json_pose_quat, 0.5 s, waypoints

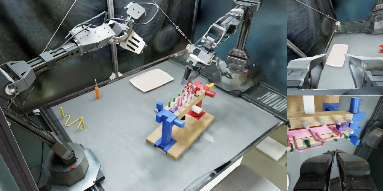R -75 7 247, 8 52 -85, -26 83 49, 0. L 115 88 371, 42 -79 -46, -90 -29 -32, 35. Camera -573 586 755, 63 -49 -60, -62 -79 0
{"right": {"position": [-0.075, 0.007, 0.247], "rotation": [0.075, -0.115, 0.955, 0.265], "gripper": 0.000}, "left": {"position": [0.115, 0.088, 0.371], "rotation": [0.183, 0.638, -0.566, 0.489], "gripper": 0.035}}

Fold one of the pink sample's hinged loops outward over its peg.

{"right": {"position": [-0.074, 0.006, 0.246], "rotation": [0.073, -0.117, 0.955, 0.264]}, "left": {"position": [0.101, 0.117, 0.370], "rotation": [0.176, 0.661, -0.576, 0.446], "gripper": 0.036}}
